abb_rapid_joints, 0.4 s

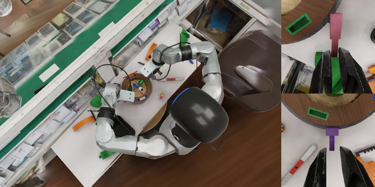R joints -72 -56 64 -12 21 52 64, 278 -100 89, -1 25 -97, 100 3 0, 16. L joints -89 57 -90 2 -2 0 -74, 296 123 74, 0 0 -100, -68 73 0, 8. Camera 82 155 919, 18 -16 -97, -67 -74 0
T_ROB_R: MoveAbsJ [-72.0,-55.8,63.9,-12.0,21.1,52.4,64.0], vmax, fine, tool0;
T_ROB_R: g_MoveTo 15.8;
T_ROB_L: MoveAbsJ [-89.4,57.0,-90.1,2.0,-2.3,0.3,-74.1], vmax, fine, tool0;
T_ROB_L: g_MoveTo 8.0;

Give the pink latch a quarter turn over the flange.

T_ROB_R: g_MoveTo 16.0;
T_ROB_L: MoveAbsJ [-88.1,59.2,-88.5,-7.6,-8.2,27.3,-72.6], vmax, fine, tool0;
T_ROB_L: g_MoveTo 0.0;
